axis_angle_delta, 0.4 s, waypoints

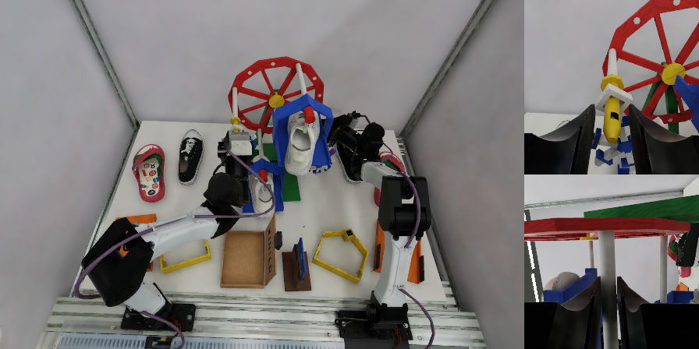R 554 -135 249, 60 79 11, -5 17 -98, 14. L 403 106 347, 94 9 32, 11 -99 -2, 32. Camera -127 33 931, 57 0 -82, 3 -100 3

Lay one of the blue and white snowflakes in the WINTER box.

right position: -0.1 0.1 0.1; rotation: -0.02 -0.87 0.48 0.2; gripper: 0.0
left position: -6.8 -0.7 0.1; rotation: -0.24 -0.12 0.96 0.2; gripper: 0.0
